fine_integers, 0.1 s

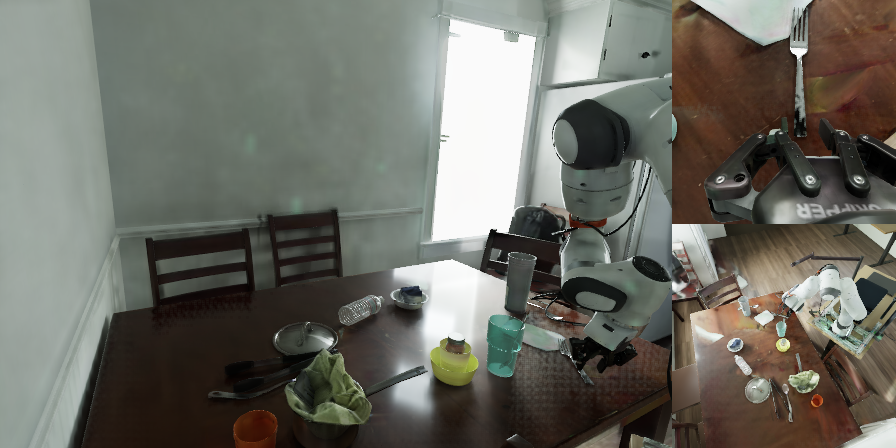R 178 -486 43, 19 -37 -91, -89 -45 0, 44. Camera 184 570 580, 60 -77 -22, -79 -62 3
17814,-48562,4250,24429,-15000,5344,4419

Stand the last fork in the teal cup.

17881,-48953,3226,24475,-14922,5339,4421
